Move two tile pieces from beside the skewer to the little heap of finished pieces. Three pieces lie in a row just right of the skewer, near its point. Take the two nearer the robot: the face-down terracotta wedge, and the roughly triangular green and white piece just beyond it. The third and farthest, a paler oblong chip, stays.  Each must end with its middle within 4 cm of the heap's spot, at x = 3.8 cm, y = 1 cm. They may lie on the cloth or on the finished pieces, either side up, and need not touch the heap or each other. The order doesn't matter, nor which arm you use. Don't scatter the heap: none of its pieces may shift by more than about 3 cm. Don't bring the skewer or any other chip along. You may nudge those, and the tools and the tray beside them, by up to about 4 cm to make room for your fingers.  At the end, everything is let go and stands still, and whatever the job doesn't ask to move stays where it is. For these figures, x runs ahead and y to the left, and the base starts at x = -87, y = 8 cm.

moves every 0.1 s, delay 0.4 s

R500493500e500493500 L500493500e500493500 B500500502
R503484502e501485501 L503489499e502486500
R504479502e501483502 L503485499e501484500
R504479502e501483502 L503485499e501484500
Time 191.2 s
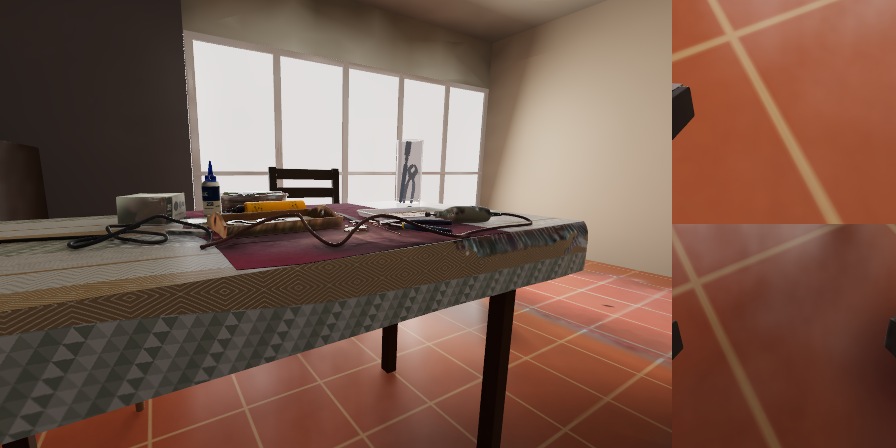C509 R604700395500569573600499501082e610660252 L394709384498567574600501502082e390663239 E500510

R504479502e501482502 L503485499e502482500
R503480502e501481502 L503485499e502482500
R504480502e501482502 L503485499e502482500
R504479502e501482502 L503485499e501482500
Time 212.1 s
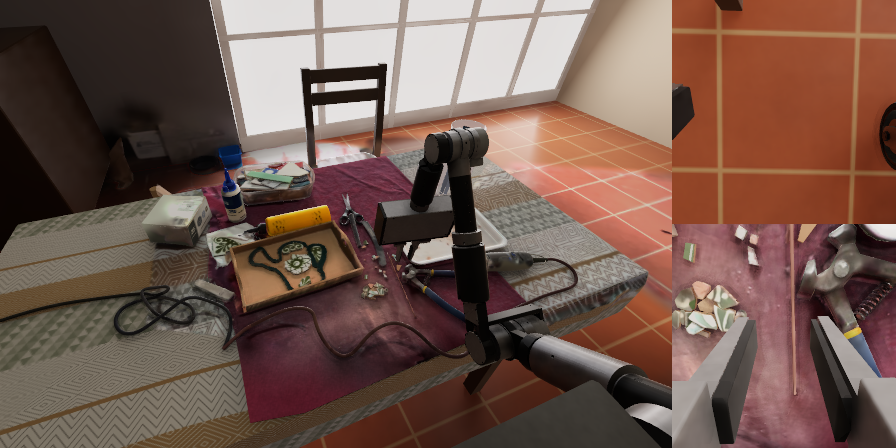C541 R539636377498599511599500517021e566631321 L385760237487594532594501535082e417638143 E479541

R496518495
R497507498
R500502499
hold
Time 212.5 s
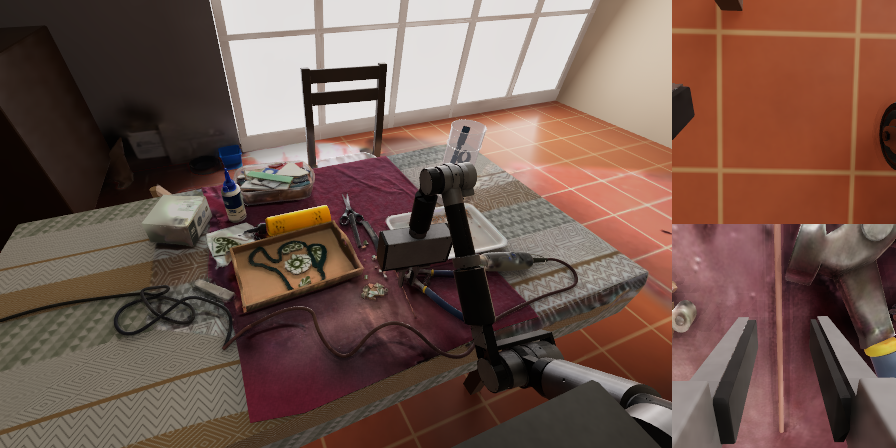C541 R542657373500600501598500519021e571639312 L385760237487594532594501535082e417638143 E479541

hold
R499502500499501500500
R498504500
R498503500
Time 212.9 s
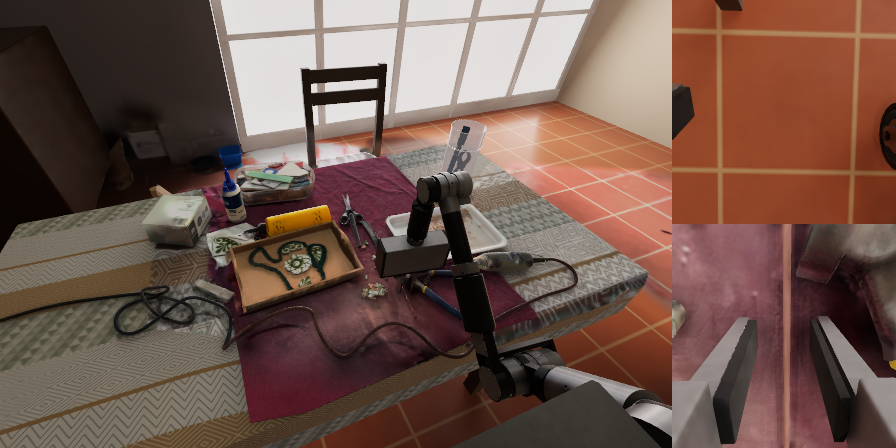C541 R542660372500600500598500520021e571640309 L385760237487594532594501535082e417638143 E479541

R499502500
hold
hold
hold
hold
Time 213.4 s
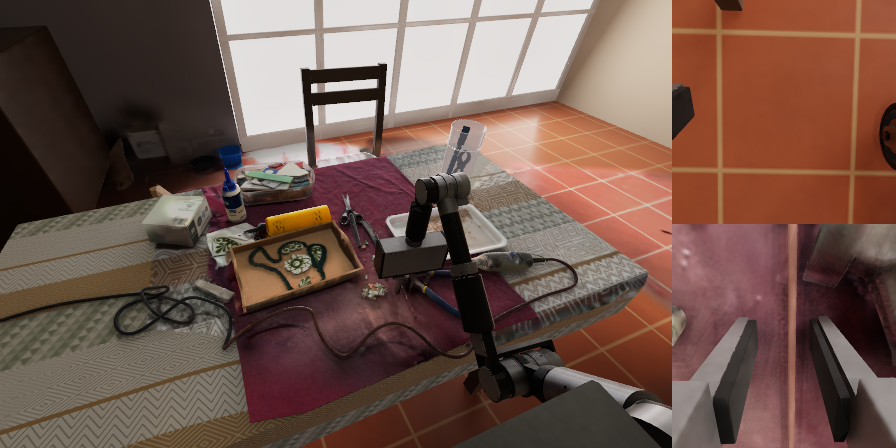C541 R541661372500600500598500519021e571640309 L385760237487594532594501535082e417638143 E479541

R500500500500501500485
R500500500500501500485
hold
R500499500
R501498500
hold
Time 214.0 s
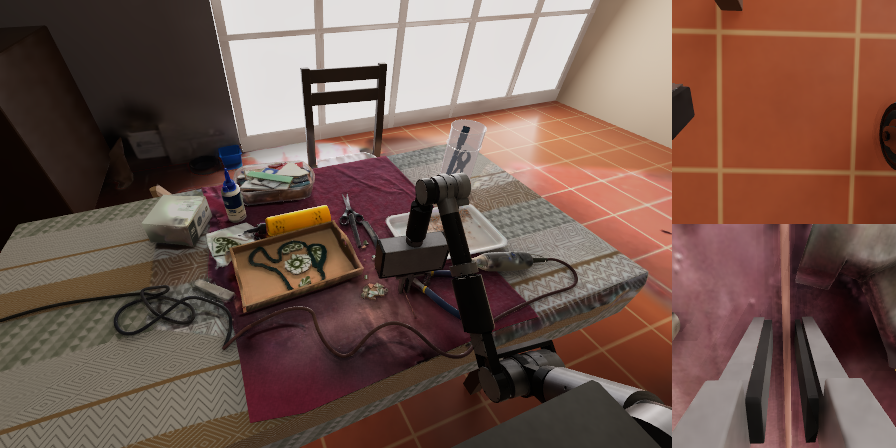C541 R542661372500600500598500518006e571640309 L385760237487594532594501535082e417638143 E479541

R500497501
R500496500
R497497500500501500500
R494498500500503500500
R493500499500504500500
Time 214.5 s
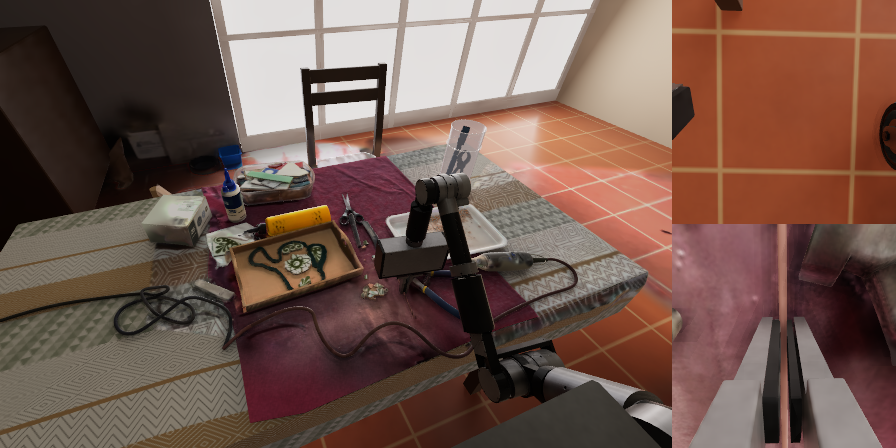C541 R541661372500600500598500518002e571640309 L385760237487594532594501535082e417638143 E479541

R494502499500504501500
R497501500
hold
hold
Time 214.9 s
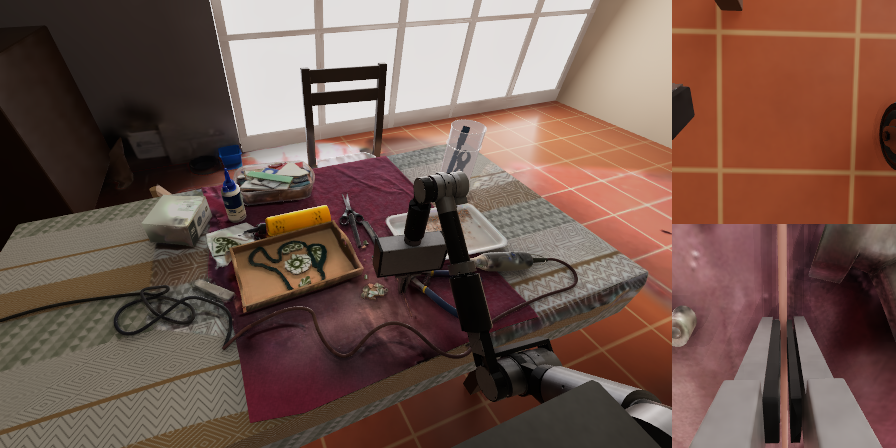C541 R540660372500600499599500515002e570640309 L385760237487594532594501535082e417638143 E479541

hold
R500500500500500500519
R500499500500500500519
R500499500500500500505
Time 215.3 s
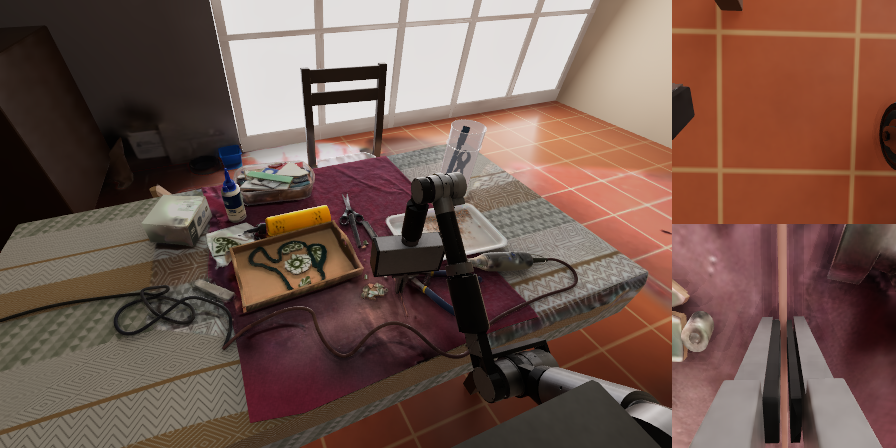C541 R539660372499600500599501513002e568640309 L385760237487594532594501535082e417638143 E479541

hold
hold
hold
R500493501
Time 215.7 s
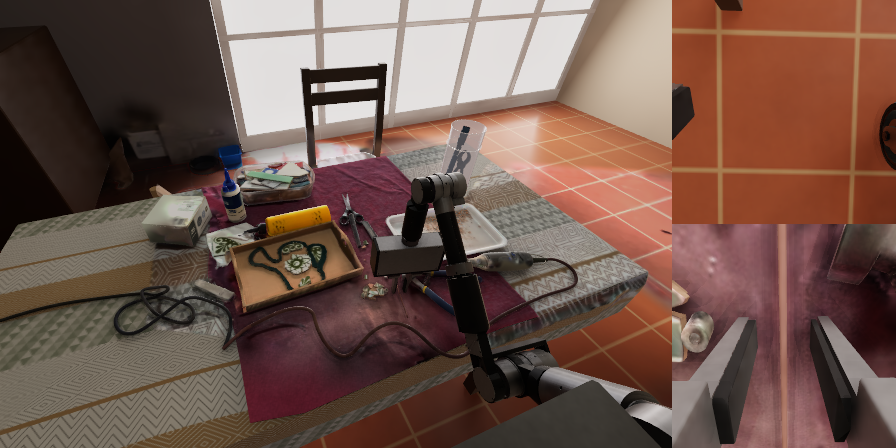C541 R539660372499600500599501513021e568640309 L385760237487594532594501535082e417638143 E479541

R500486502500499499500
R499479516501495499500
R497475530501492500500
R498483542501490500500
R498494548500490500500
R504507542500493499500
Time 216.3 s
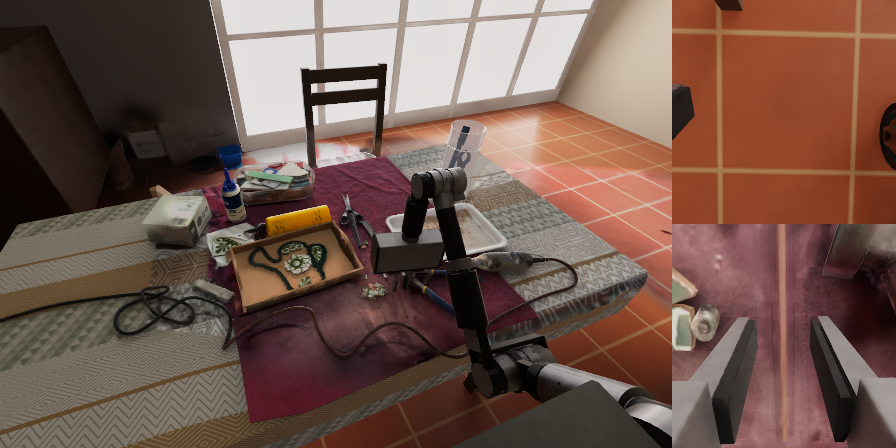C541 R538657373500600499599500514021e568638312 L385760237487594532594501535082e417638143 E479541

R509516537500496499500
R511518521
R510513509
R506507503
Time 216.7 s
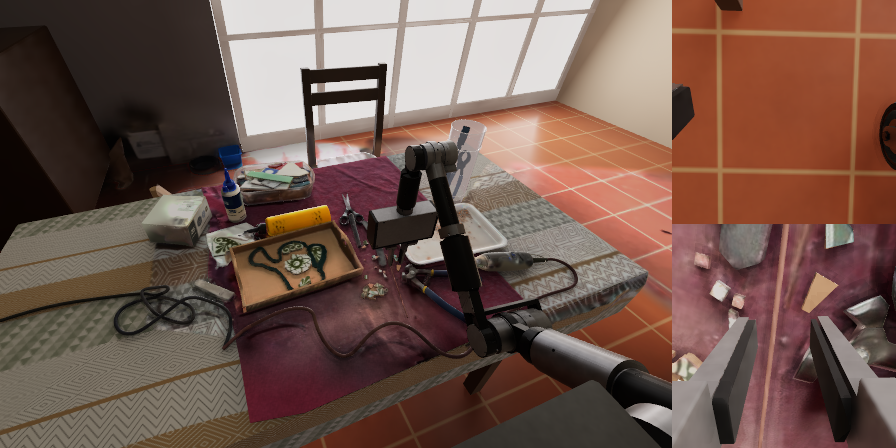C541 R538652388500600500596500527021e568630323 L385760237487594532594501535082e417638143 E479541

R502502500
hold
hold
R501501499500499501500
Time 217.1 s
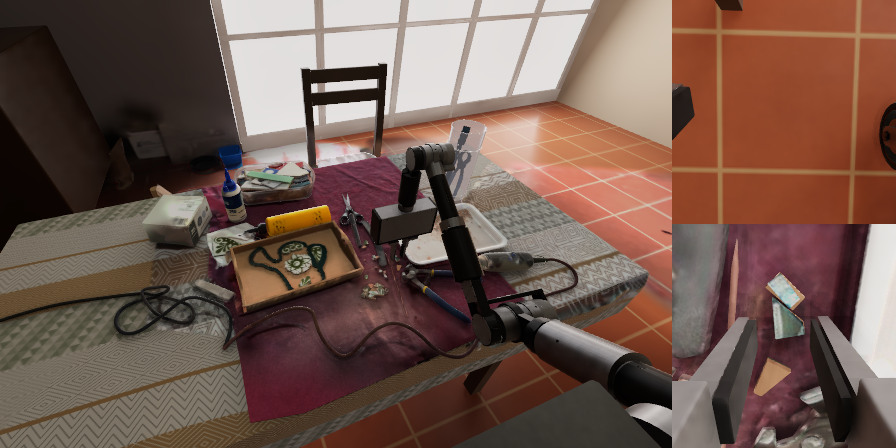C541 R541659398501600500595499530021e571627327 L385760237487594532594501535082e417638143 E479541

R501502499
R501503499
R500504500
R500504500
R500503500
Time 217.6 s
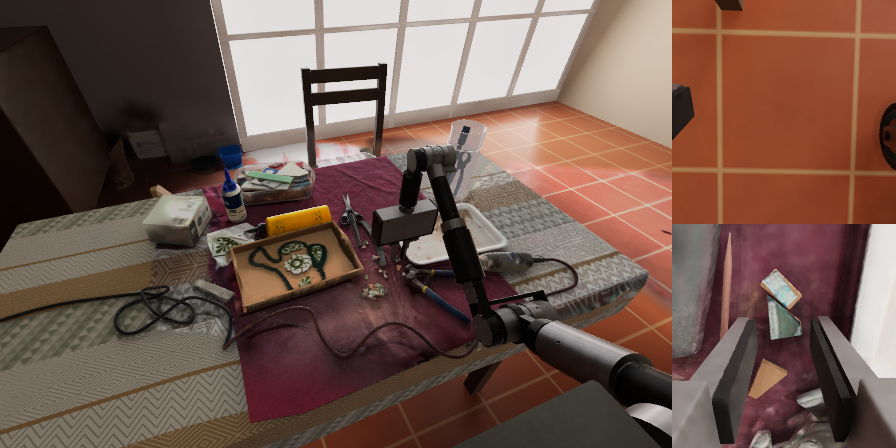C541 R542659398500600500595500531021e571628327 L385760237487594532594501535082e417638143 E479541

hold
hold
hold
hold
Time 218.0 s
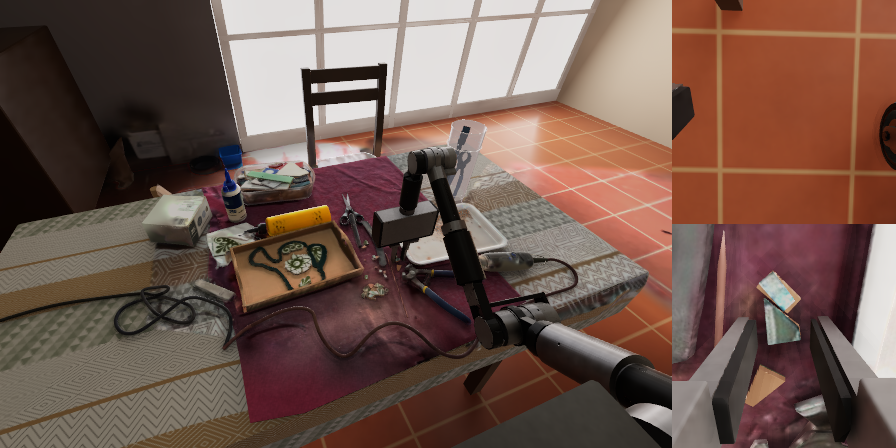C541 R542661398500600500595500531021e571628326 L385760237487594532594501535082e417638143 E479541

R500499500500500500487
R500500500500500500487
hold
hold
hold
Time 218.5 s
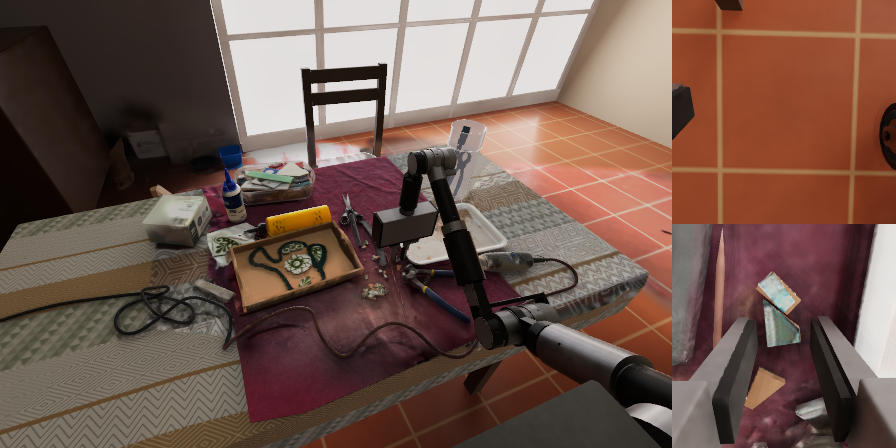C541 R542661398500600500595500531017e571629326 L385760237487594532594501535082e417638143 E479541

R500494500500500500505
R500489500
R499485500
R497482499
R498489500
R499496501
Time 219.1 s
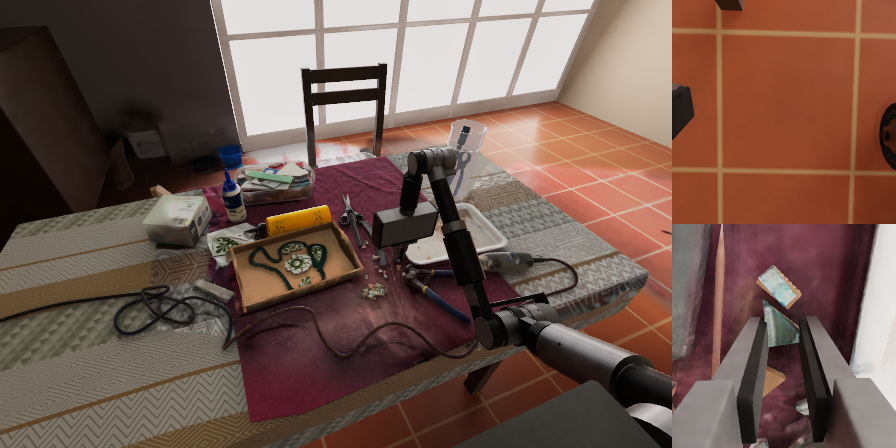C541 R542660398500600499595500531012e571628326 L385760237487594532594501535082e417638143 E479541

hold
hold
hold
R496500494
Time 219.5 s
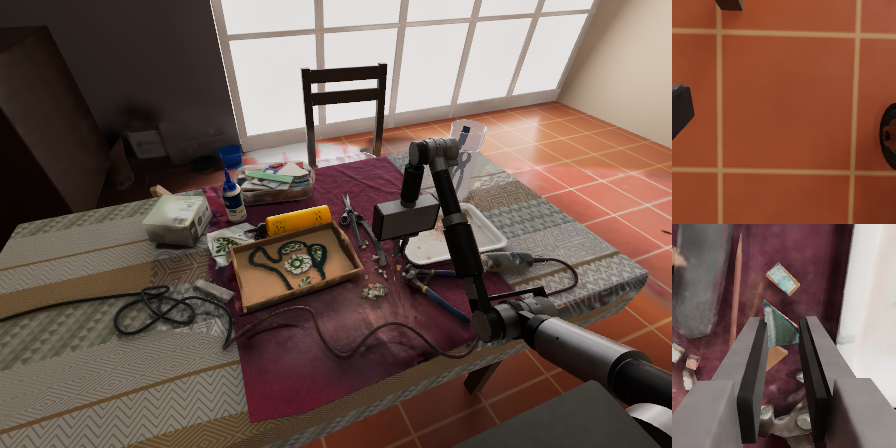C541 R542655398500600500595500531012e571626328 L385760237487594532594501535082e417638143 E479541

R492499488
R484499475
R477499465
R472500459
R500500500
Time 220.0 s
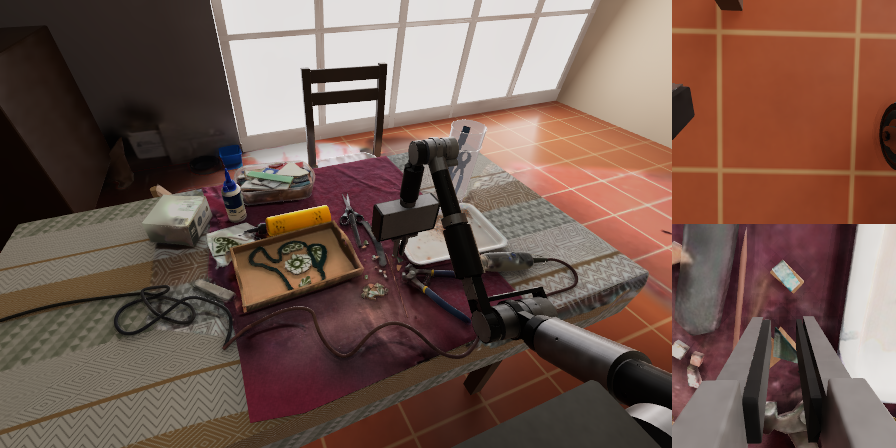C541 R541654396500600500595500531009e570627327 L385760237487594532594501535082e417638143 E479541

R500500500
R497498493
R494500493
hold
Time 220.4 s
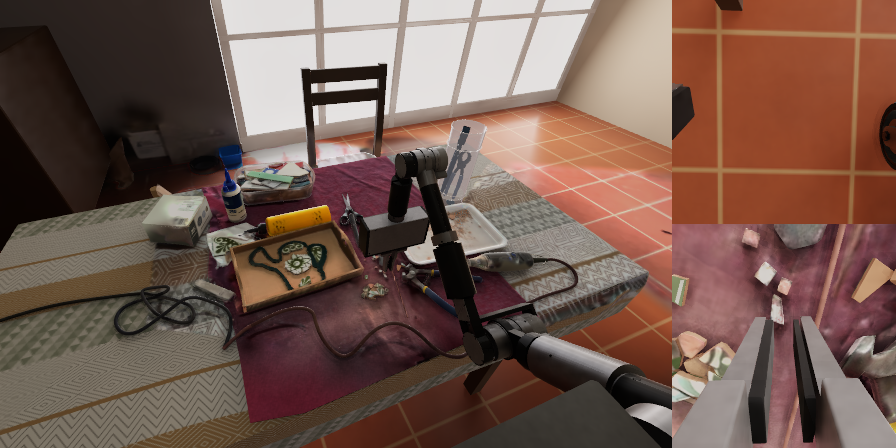C541 R533654385500600500595500531008e565631321 L385760237487594532594501535082e417638143 E479541

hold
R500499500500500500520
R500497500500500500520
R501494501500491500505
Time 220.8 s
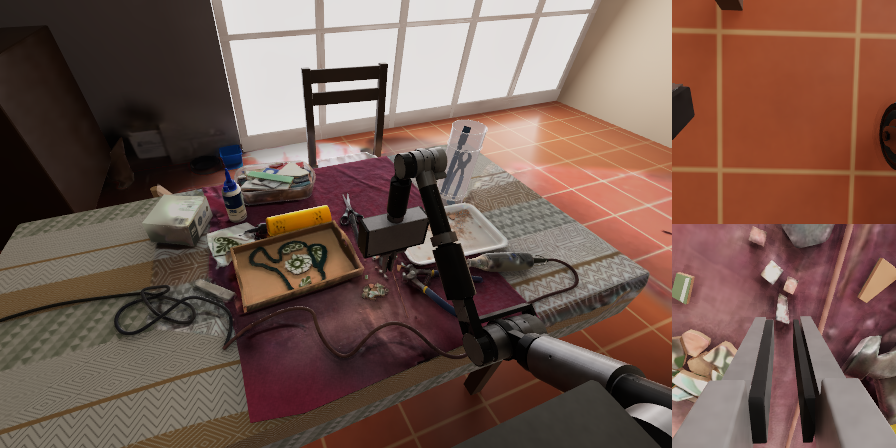C541 R532654384500600500595500532007e565631320 L385760237487594532594501535082e417638143 E479541

R501492503500483500500
R505493506500471500500
R507494509500461500500
R510498510501458499500
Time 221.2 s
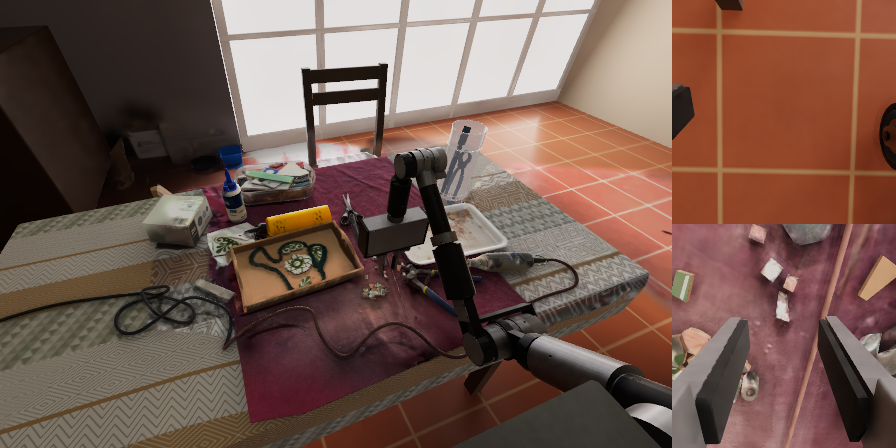C541 R532654383500600499594500534027e566631321 L385760237487594532594501535082e417638143 E479541

R510501510501457499500
R510506508500459500500
R510508507500460500500
R510509505500472499500
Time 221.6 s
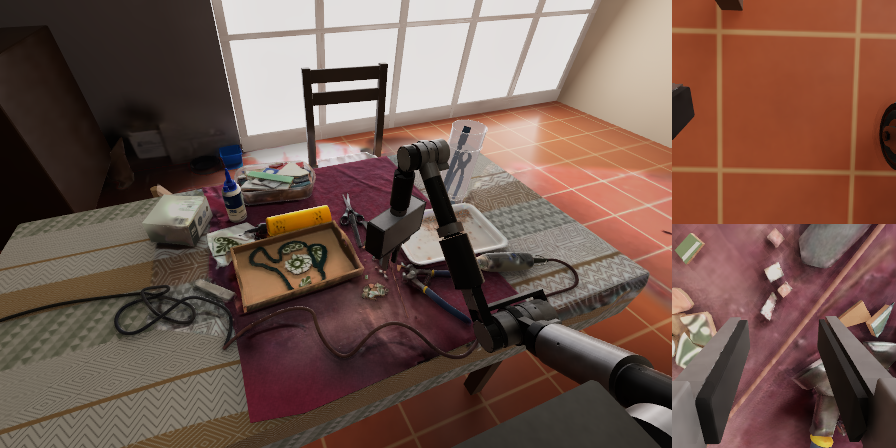C541 R533651385499600499573501568027e571629325 L385760237487594532594501535082e417638143 E479541

R510509505500484499500
R508508504500492500500
R506507503
R504505501
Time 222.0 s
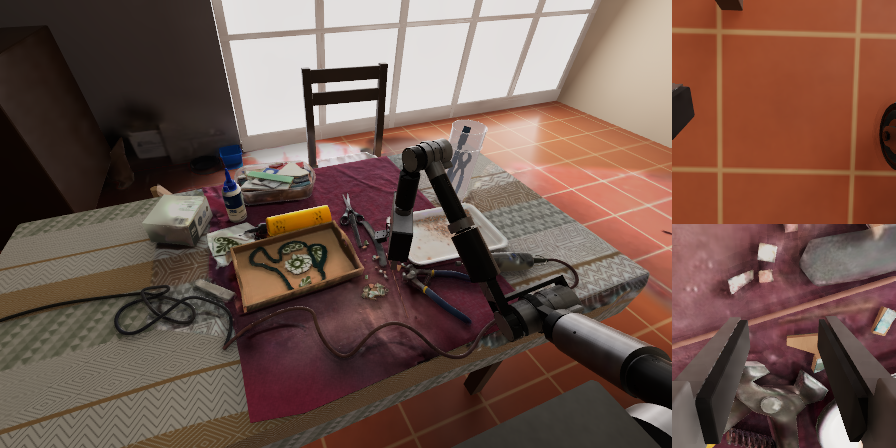C541 R537654389499600500513500599027e582628330 L385760237487594532594501535082e417638143 E479541

R502503500
hold
hold
hold
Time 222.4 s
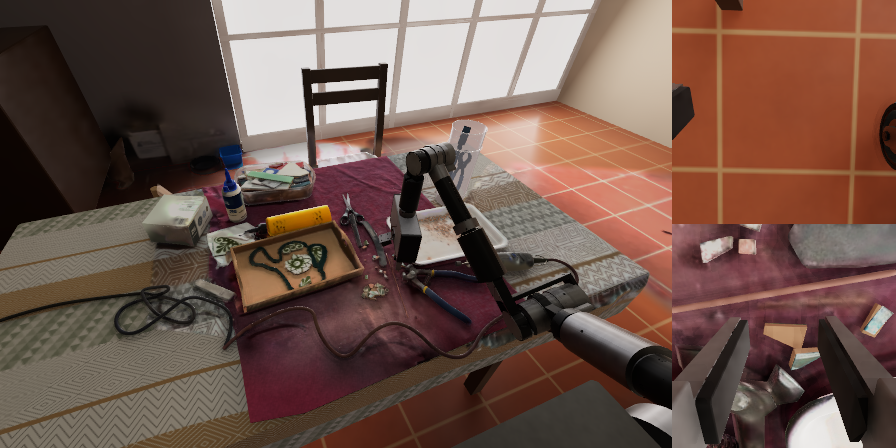C541 R540657391500600500503500600027e586628330 L385760237487594532594501535082e417638143 E479541

hold
R501502501
R502505501500499500500
R502507500
R501508500
R501506500500506500500
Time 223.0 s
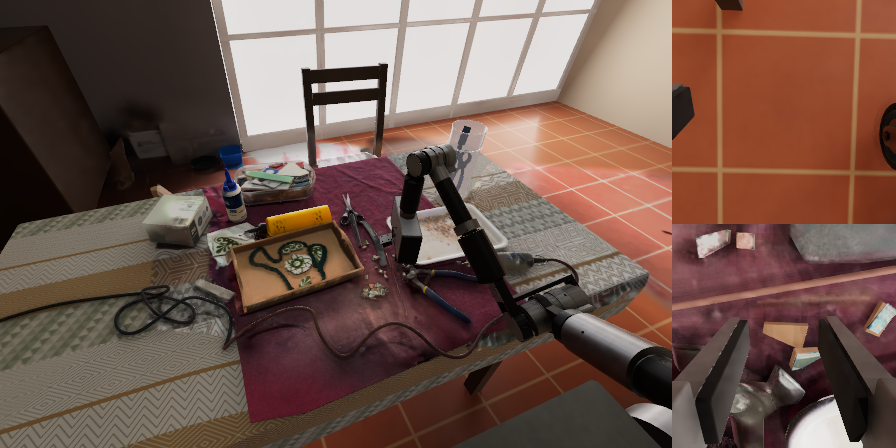C541 R540657391500600500503500600027e586628330 L385760237487594532594501535082e417638143 E479541

R502504499500513500500
R501503499500508500500
R499502499
hold
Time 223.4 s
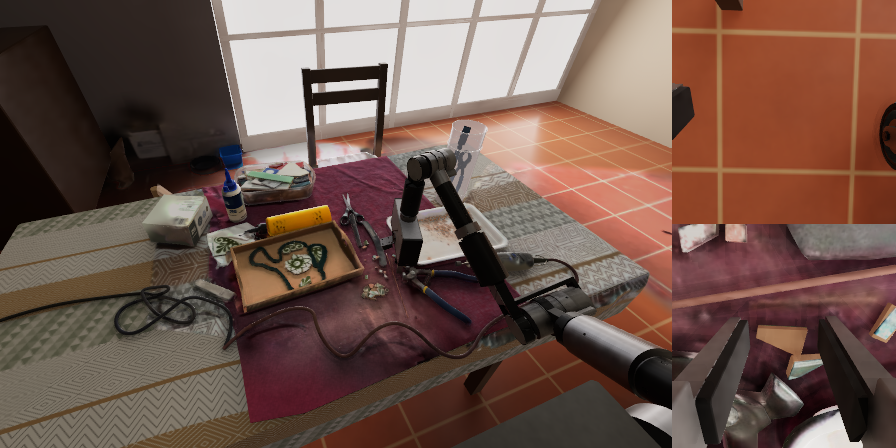C541 R541660391500600500504500600027e587629329 L385760237487594532594501535082e417638143 E479541

hold
hold
hold
R500500500500501500486
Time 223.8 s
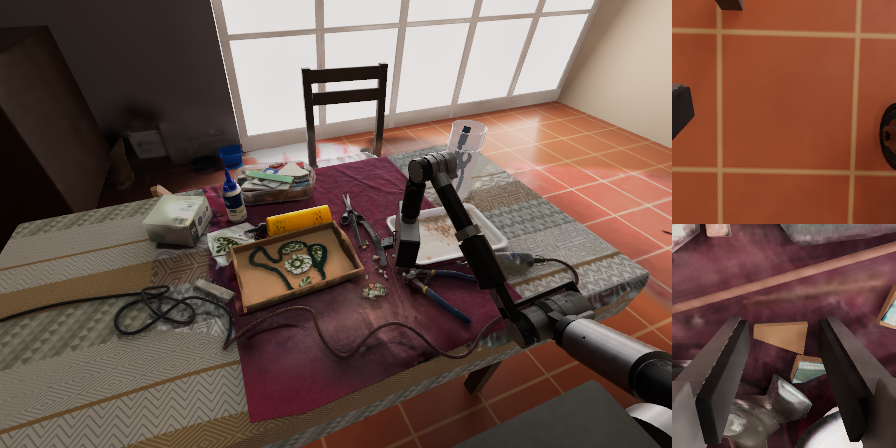C541 R542661391500600500513500599027e587630328 L385760237487594532594501535082e417638143 E479541

R500500500500500500486
R500500500500500500494
R500500500500500500494
R500500500500500500494
R498495499500500500504
R496491498
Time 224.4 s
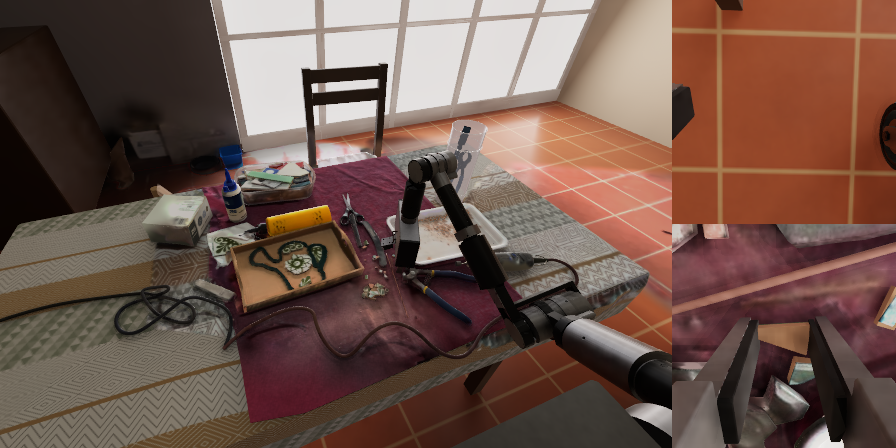C541 R542661391500600501513499599019e586630328 L385760237487594532594501535082e417638143 E479541

R494485498
R493480498
R495487500
R499496501
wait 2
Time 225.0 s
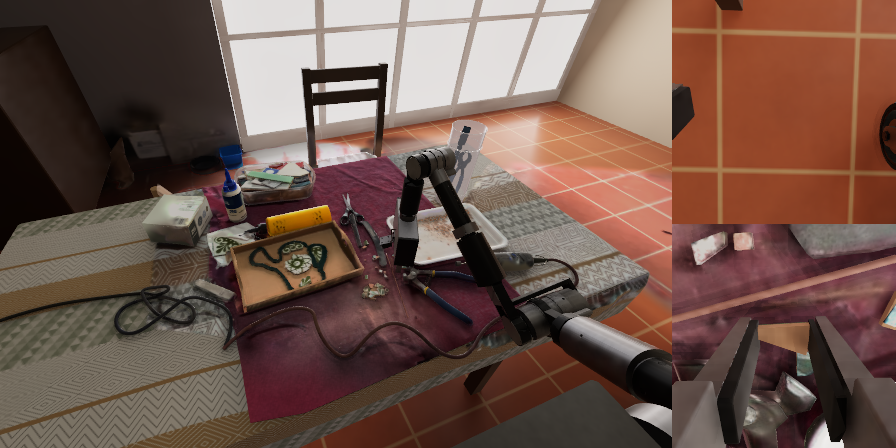C541 R540659390500600499513501599019e585629329 L385760237487594532594501535082e417638143 E479541

R495499497500507500500
R491498494500514500500
R483498486500524500500
R476498480500533500500
R470498476500534500500
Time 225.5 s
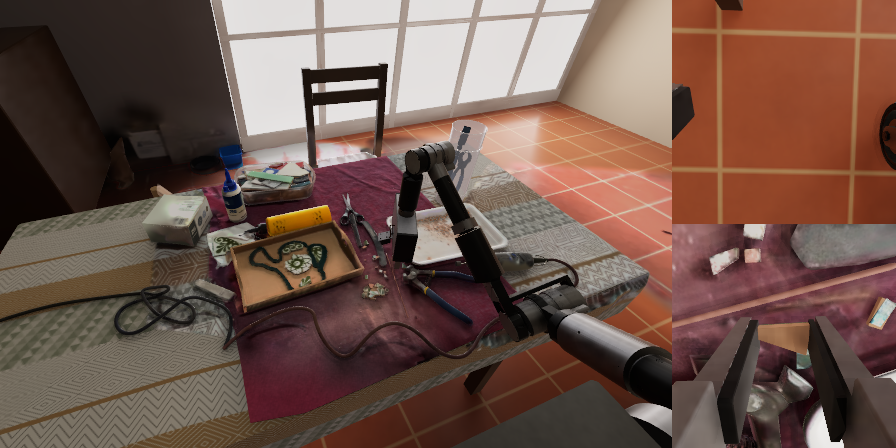C541 R539655390500600500515500599019e583628330 L385760237487594532594501535082e417638143 E479541

R469498475500534501500
R471503477500526501500
R473508478500517501500
R484511487500508500500
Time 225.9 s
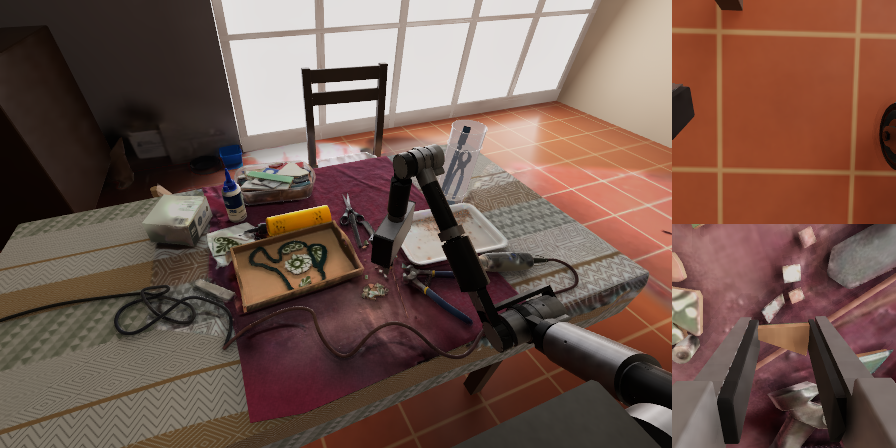C541 R531654383501600500553499585019e574630325 L385760237487594532594501535082e417638143 E479541

R494512495
R500507499
R500503499
R500501500
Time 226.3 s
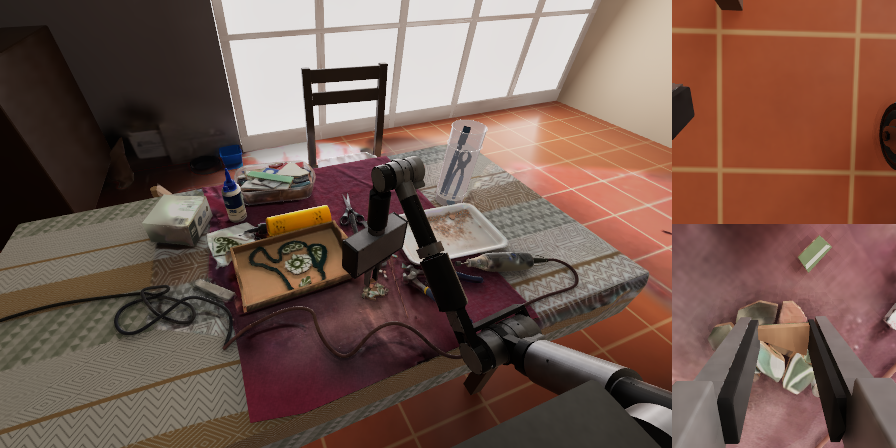C541 R520656375500600500578500562019e563633317 L385760237487594532594501535082e417638143 E479541

hold
hold
hold
R500500500500500500514
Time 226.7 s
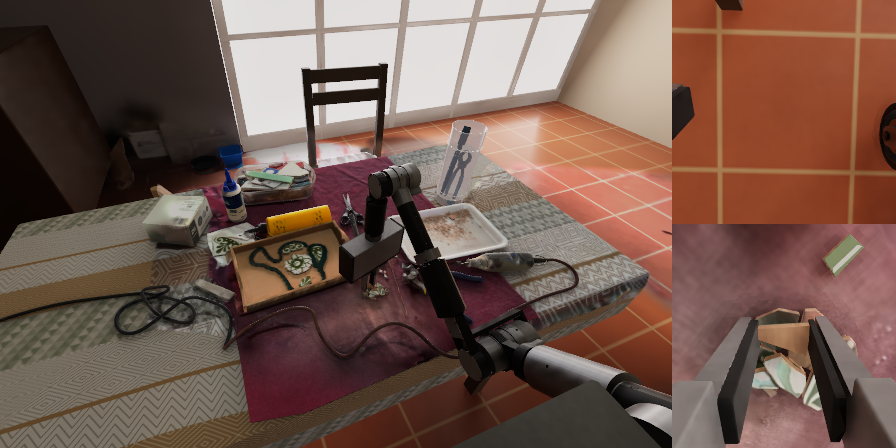C541 R519659374500600500579500561019e563634315 L385760237487594532594501535082e417638143 E479541

R500500500500500500506
hold
hold
hold
hold
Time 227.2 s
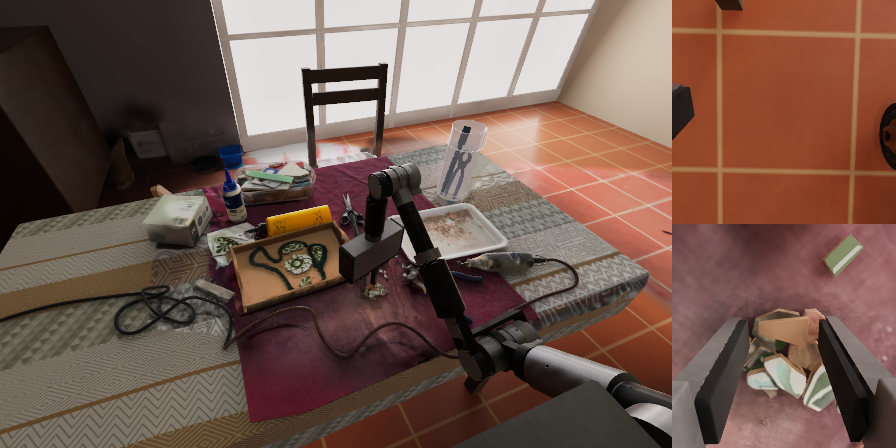C541 R519659374500600500579500561028e563634315 L385760237487594532594501535082e417638143 E479541

hold
R501493501
R502485502
R513479512500503500500
R524477521500505501500
R533487529500506501500
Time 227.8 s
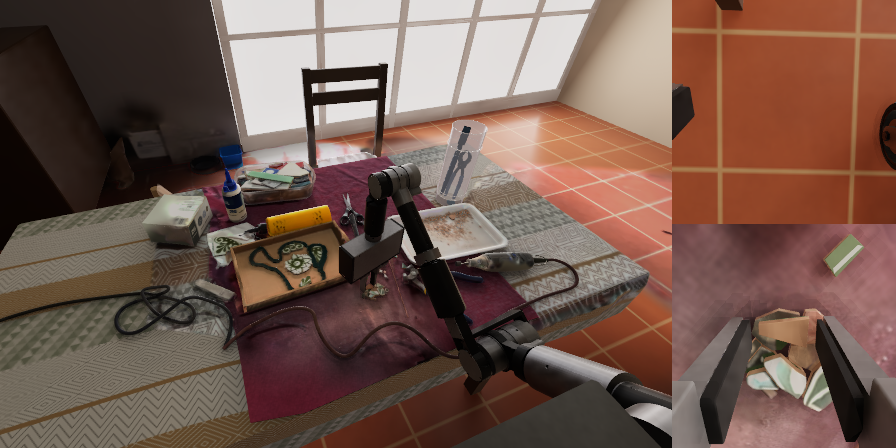C541 R519659374500600500579500561026e563634315 L385760237487594532594501535082e417638143 E479541

R538499532500507500500
R537512529500505500500
R534519526
R523518516
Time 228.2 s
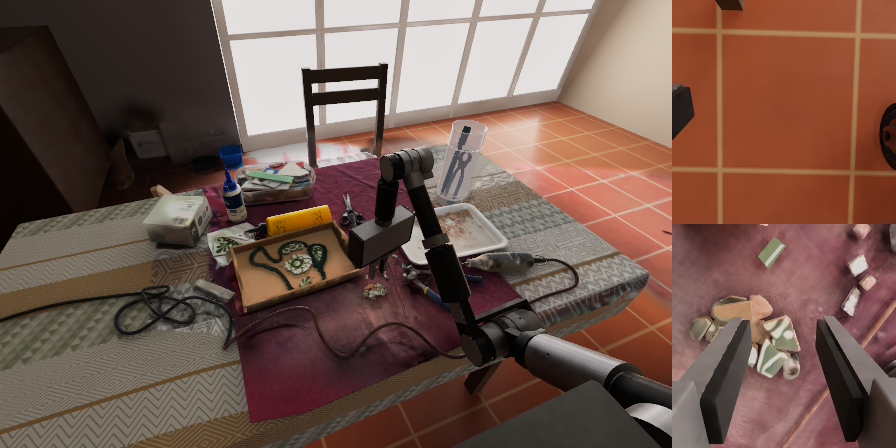C541 R525652378500600500581500558026e564631320 L385760237487594532594501535082e417638143 E479541

R514515508
R506507503
R502502500
hold
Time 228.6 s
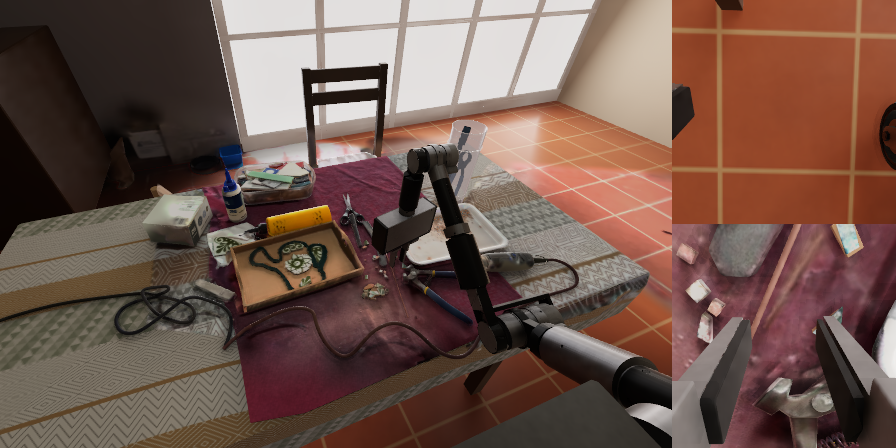C541 R541656391500600500585500553026e573630325 L385760237487594532594501535082e417638143 E479541

hold
R501500501500502499500
R503501502
R502502502
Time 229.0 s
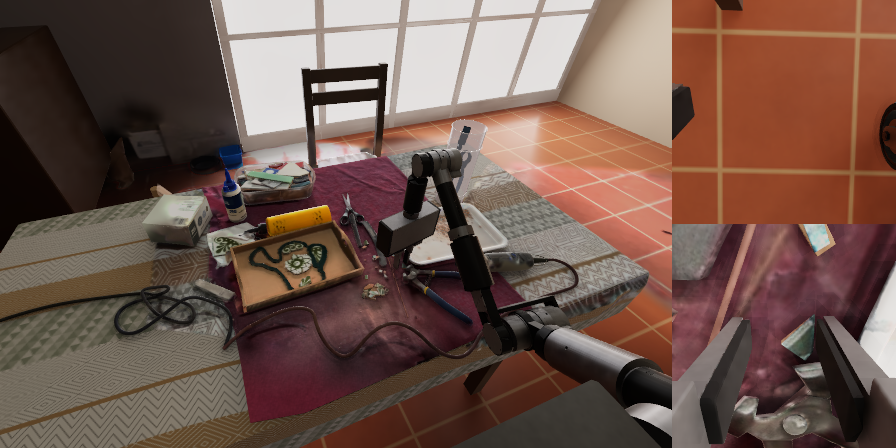C541 R543659392500600499585501553026e576631325 L385760237487594532594501535082e417638143 E479541

R501504501
R501503498
R502501497
R502501497
R502500497
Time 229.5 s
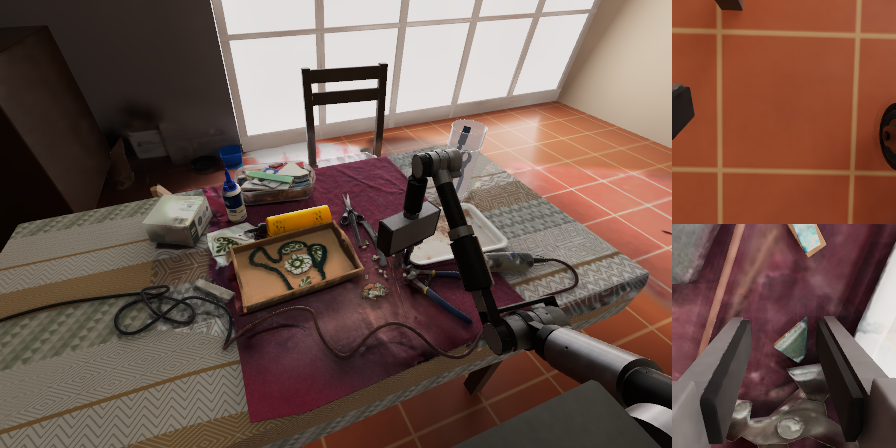C541 R543660393500600500585500552026e576631325 L385760237487594532594501535082e417638143 E479541

R501501498
R501502500
hold
hold
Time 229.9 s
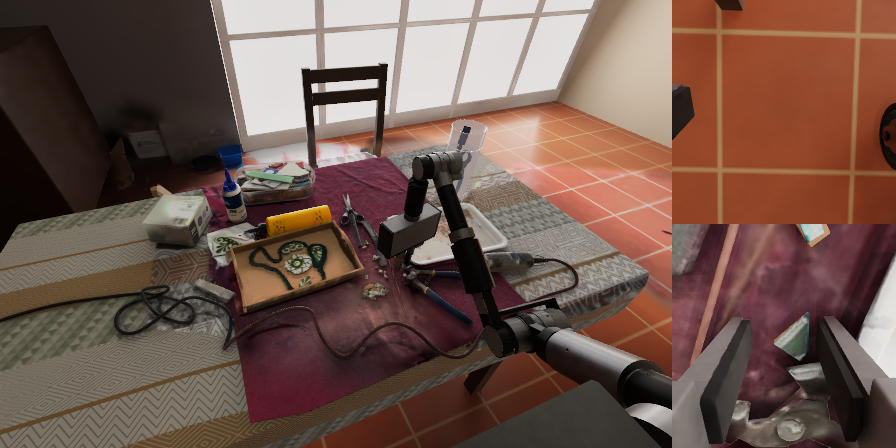C541 R544661392500600500585500552026e576631324 L385760237487594532594501535082e417638143 E479541

hold
hold
R500501500
R500502500
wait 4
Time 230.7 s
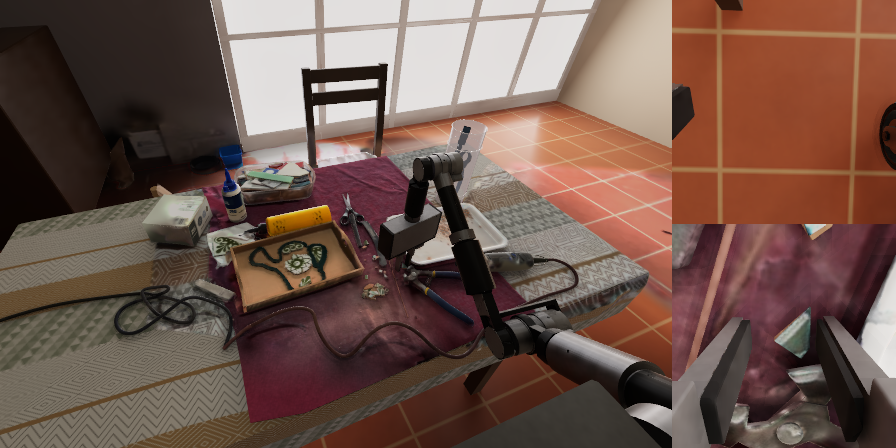C541 R544661392500600500585500552026e576632323 L385760237487594532594501535082e417638143 E479541

R500500500500501500483
R500500500500500500483
R500500500500500500495
hold
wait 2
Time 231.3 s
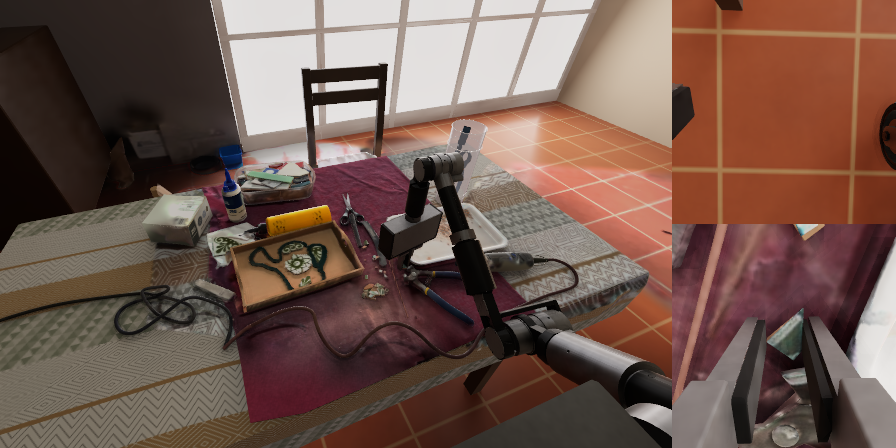C541 R544661392500600500586500551013e577632323 L385760237487594532594501535082e417638143 E479541

R500494500500500500505
R500488500
R498485499
R497482500
R498489501
R499496501
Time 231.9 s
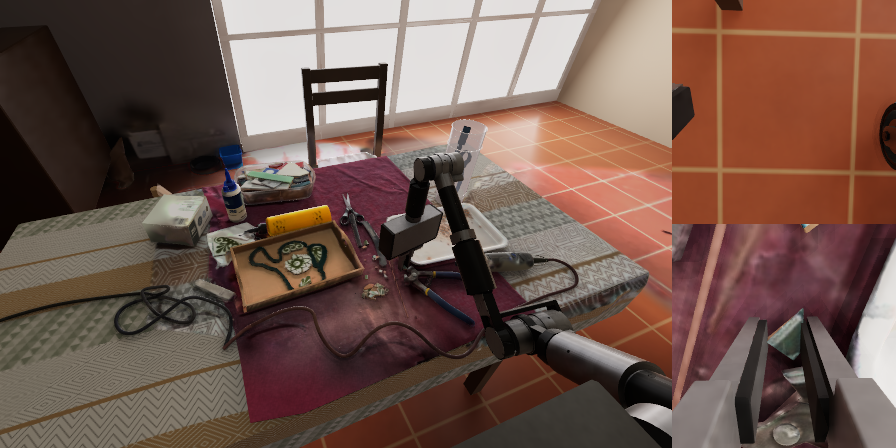C541 R545660391500600499586500551013e576632324 L385760237487594532594501535082e417638143 E479541

hold
hold
R496500495
R491499490
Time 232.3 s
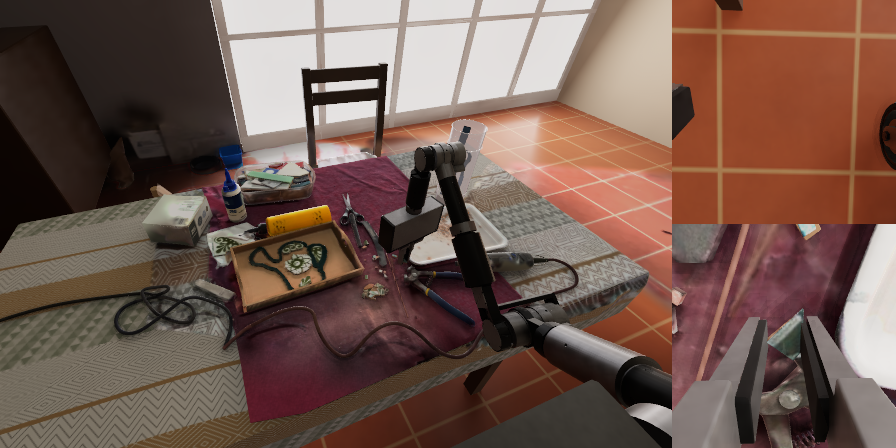C541 R544655392500600499586500551013e575630326 L385760237487594532594501535082e417638143 E479541

R481498481
R473498474
R469499469
R468499468
R469503469501499501500
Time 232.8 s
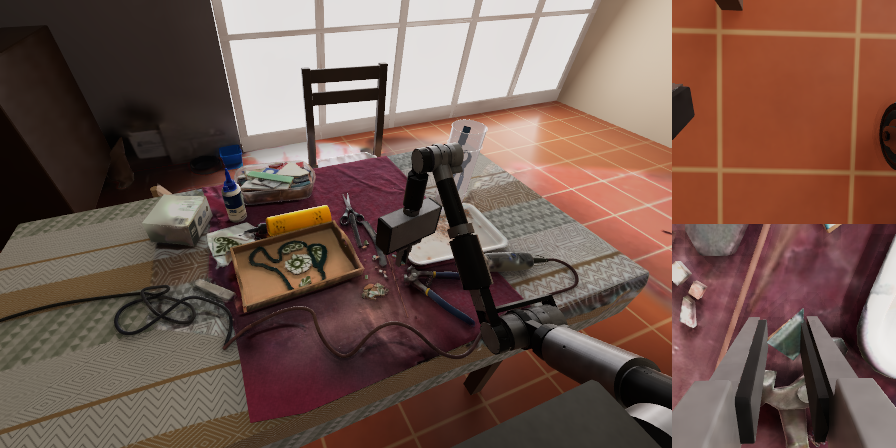C541 R541655389500600499586500551013e573631324 L385760237487594532594501535082e417638143 E479541

R471506470
R483510481
R493513493
R499509499
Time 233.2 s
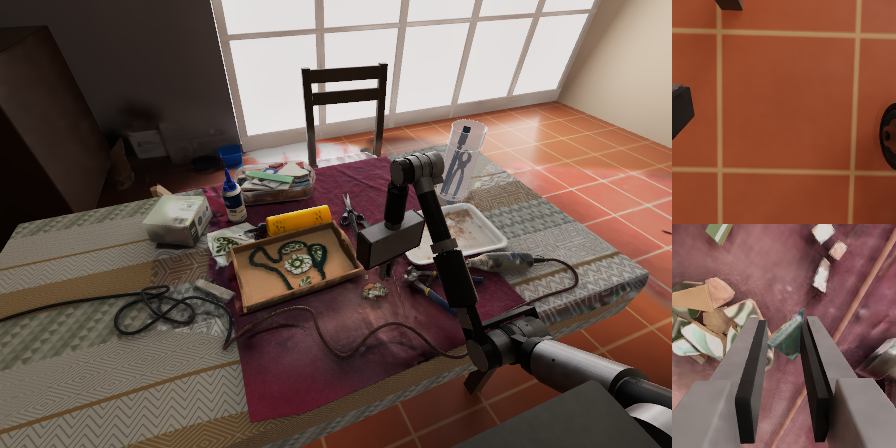C541 R528654376500600500586500551013e567634318 L385760237487594532594501535082e417638143 E479541

R500504499
hold
hold
hold
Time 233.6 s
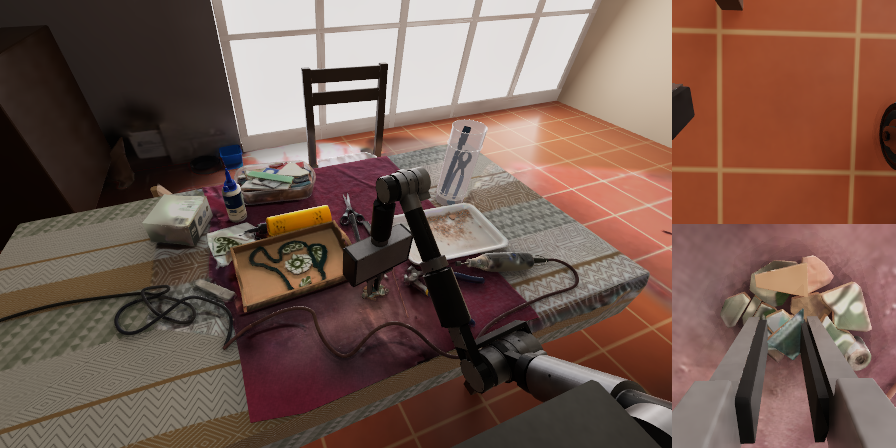C541 R522658370499600501585500552013e563637312 L385760237487594532594501535082e417638143 E479541

hold
R500500500500500500514
R500500500500500500508
hold
hold
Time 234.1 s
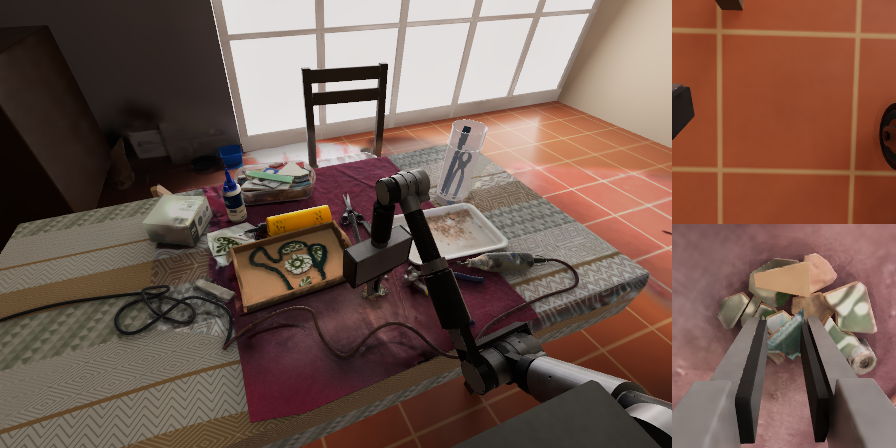C541 R522659370499600501585500552013e563637311 L385760237487594532594501535082e417638143 E479541

hold
hold
hold
R500488499
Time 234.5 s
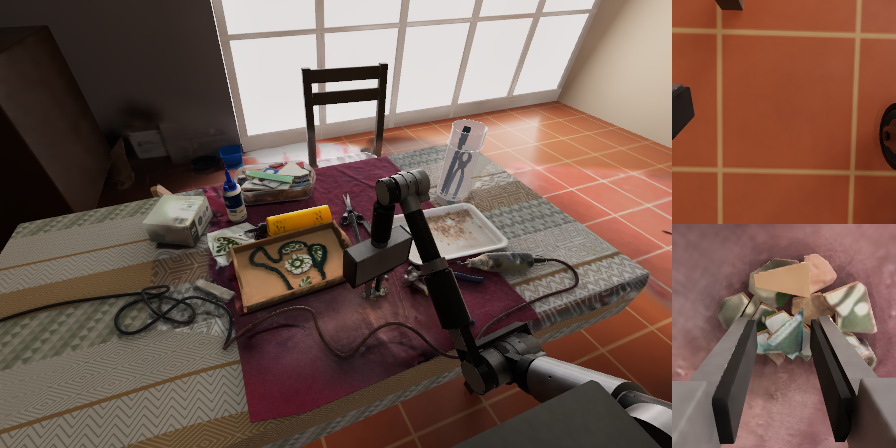C541 R522659370499600501585500552021e563637311 L385760237487594532594501535082e417638143 E479541

R500475499
R500461497
R500452494
R500458493
R500468493
R500484496
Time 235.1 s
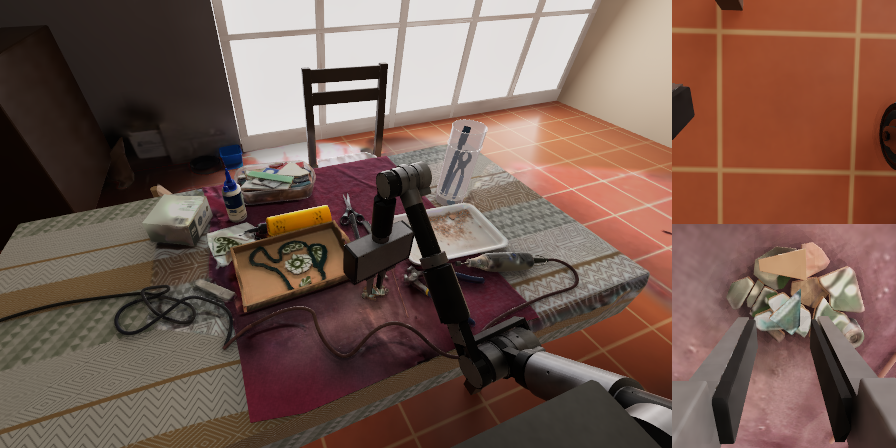C541 R522655369500600500585500552021e563636313 L385760237487594532594501535082e417638143 E479541

R499495500
hold
hold
hold
